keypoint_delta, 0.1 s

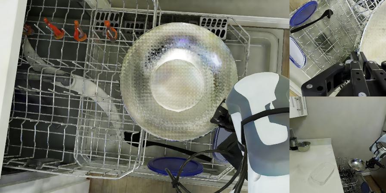R 48 868 55, -52 84 13, -63 -48 61, 9. Camera 697, -13 98 13, 99 13 0

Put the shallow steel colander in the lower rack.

R528523491491492513503498504
